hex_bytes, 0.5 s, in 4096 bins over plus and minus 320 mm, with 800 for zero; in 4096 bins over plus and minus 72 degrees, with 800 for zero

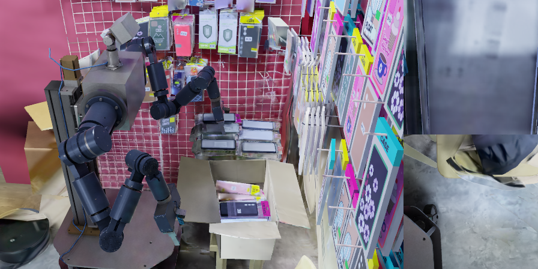R -81 1159 1078, 29 96 -3, -13 1 -99, 92. L 106 1180 1798, 25 97 0, 1 -1 -100, 92. Camera 2016, 0 56 83, 100 0 0

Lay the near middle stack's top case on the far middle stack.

80080080080080080000F7FB7F881E8008037FC5FE
